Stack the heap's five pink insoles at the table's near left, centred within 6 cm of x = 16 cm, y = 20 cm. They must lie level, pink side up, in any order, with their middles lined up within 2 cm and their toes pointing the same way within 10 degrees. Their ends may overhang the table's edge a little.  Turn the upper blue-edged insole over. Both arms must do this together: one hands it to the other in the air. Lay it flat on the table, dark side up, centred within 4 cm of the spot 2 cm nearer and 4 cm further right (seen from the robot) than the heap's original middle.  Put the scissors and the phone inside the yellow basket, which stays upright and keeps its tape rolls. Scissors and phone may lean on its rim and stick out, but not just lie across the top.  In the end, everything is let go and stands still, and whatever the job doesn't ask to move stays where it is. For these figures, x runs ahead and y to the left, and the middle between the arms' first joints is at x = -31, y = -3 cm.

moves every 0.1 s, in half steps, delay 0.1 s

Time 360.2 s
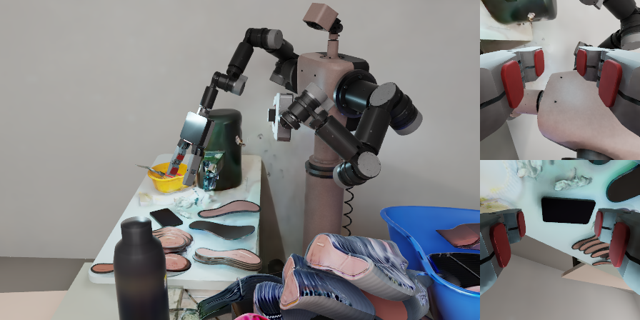C520 R440683706465590475557499418106e515554761 L533609672499521598509403521051e584618565

hold
L500500500500500500506
hold
R496508492501488503500
R491516484501478504500
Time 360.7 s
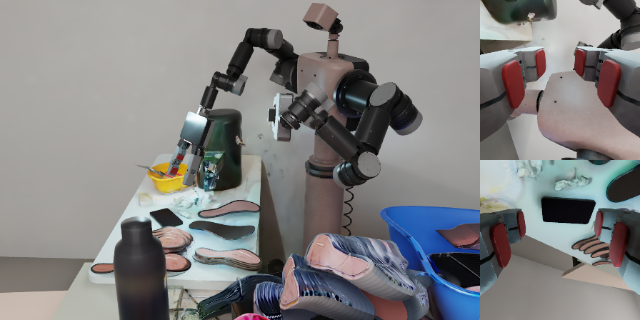C520 R439684705464590474560501420106e512556763 L533609672499521598509403521046e584618565

R482530472500466506500 L500500500500500500506
R475540463499452508500
R472546460501446509500e416566556
R472550460501444509500
R473548463498450506500 L500500500500500500506
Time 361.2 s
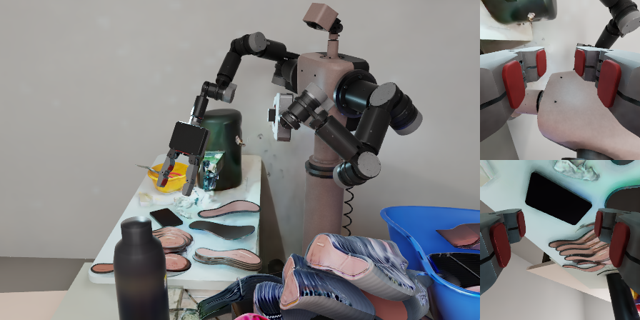C520 R433694695473587459590508457106e499569770 L533609672499521598509403521053e584618565

R478546460498454506500
R482538474499470504500
R484530486499484504500 L500500500500500500505
R498536495499490502500
R504532495498496499500
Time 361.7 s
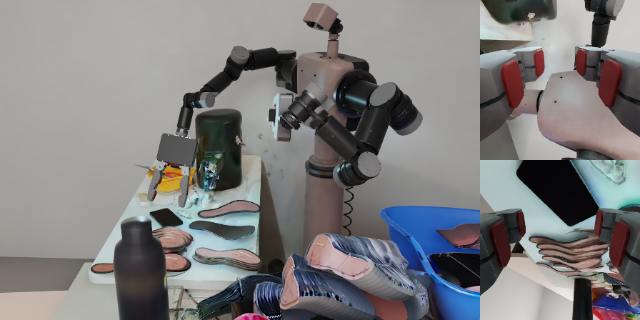C520 R428703689480586452598513482106e493590772 L533609672499521598509403521049e584618565

R504532499
R504532499 L500500500500500500506
R504530501e513532481
R502524501e516530480
R497516497e516524480
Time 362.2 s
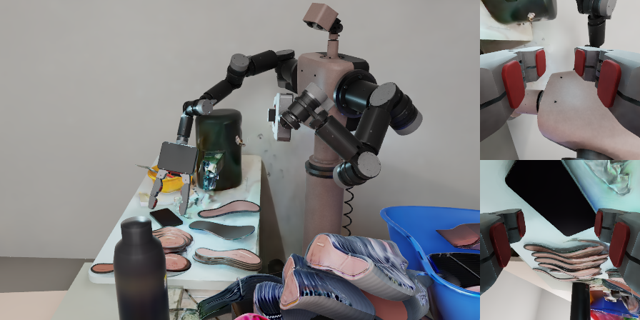C520 R429711689481586452598513483106e495598769 L533609672499521598509403521045e584618565

R495510492497504501500e516520480 L500500500500500500508
R491504484496508501500
R487500484495508502500
R483498483497508503500
R482500485496510505500 L500500500500500500506
